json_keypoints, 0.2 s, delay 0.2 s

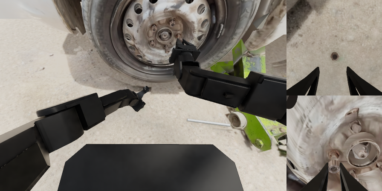R 675 -127 417, 100 2 1, -2 100 10, 19. L 564 48 59, 23 -29 -93, -77 -64 0, 49. Base. Camera 220 25 761, 50 0 -87, 0 -100 0
{"right": {"points": [554.9, -129.6, 416.2, 675.3, -146.6, 415.5, 674.5, -107.5, 419.3]}, "left": {"points": [536.2, 82.5, 170.8, 537.8, 25.9, 59.5, 590.9, 69.7, 59.3]}, "base": [0.0, 0.0, 0.000]}

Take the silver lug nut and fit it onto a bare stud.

{"right": {"points": [563.3, -129.7, 417.2, 683.6, -140.7, 417.5, 682.9, -113.1, 420.2]}, "left": {"points": [536.4, 82.4, 171.0, 537.4, 25.4, 59.7, 591.6, 70.0, 59.5]}}
